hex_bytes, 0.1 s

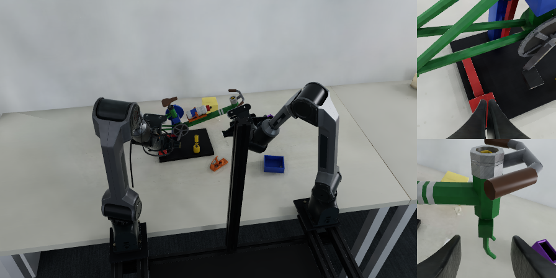R 132 861 1091, -12 34 93, 93 -28 22, 44. L -155 918 1016, 12 74 66, 98 0 -18, 0. Camera 1000, 1 66 75, 100 -2 0

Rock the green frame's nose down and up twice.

7F080F89280080080090F7E1800821800800800FFF
